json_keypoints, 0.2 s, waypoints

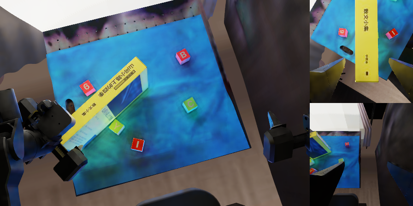R 356 -254 273, 75 0 -66, 0 -100 1, 86. L 451 210 163, 21 -31 -93, -88 -48 -4, 86. Camera 310 38 850, 22 -6 -97, -26 -96 0
{"right": {"points": [265.8, -253.5, 352.4, 355.8, -201.0, 272.8, 356.0, -307.0, 273.6]}, "left": {"points": [425.9, 247.3, 274.0, 404.7, 184.1, 161.0, 497.5, 235.1, 164.8]}}

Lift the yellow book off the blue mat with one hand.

{"right": {"points": [265.8, -253.1, 352.8, 356.0, -200.5, 273.2, 356.2, -306.5, 274.1]}, "left": {"points": [432.9, 235.1, 244.9, 423.7, 179.7, 131.8, 492.5, 217.7, 135.0]}}
